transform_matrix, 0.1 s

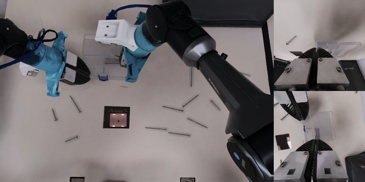R 387 13 68, 11 37 -92, 99 -16 5, 2. L 349 122 27, -3 -52 -85, 100 -4 -1, 2. Camera 119 -29 692, 27 1 -96, 0 -100 -1
right matrix: 0.131 0.985 0.108 0.387 0.913 -0.163 0.374 0.013 0.386 0.049 -0.921 0.068; gripper: 0.002
left matrix: 0.025 0.999 -0.033 0.349 0.852 -0.039 -0.522 0.122 -0.523 -0.015 -0.852 0.027; gripper: 0.002

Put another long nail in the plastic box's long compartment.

right matrix: 0.073 0.989 0.130 0.390 0.900 -0.122 0.418 0.028 0.429 0.087 -0.899 0.079; gripper: 0.000
left matrix: 0.024 0.999 -0.033 0.349 0.852 -0.038 -0.522 0.123 -0.523 -0.015 -0.852 0.027; gripper: 0.000
